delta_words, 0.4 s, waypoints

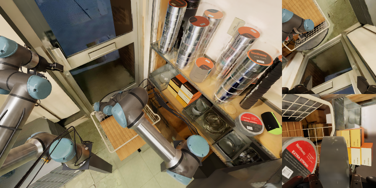R -111 1161 617, 77 54 33, 50 -84 22, 51. L -479 584 526, -3 89 45, -100 -2 -3, 88. Camera 889, 0 84 54, 100 0 0

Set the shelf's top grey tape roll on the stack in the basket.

R left 6 down 23 near 3 tipaway 0 close 40
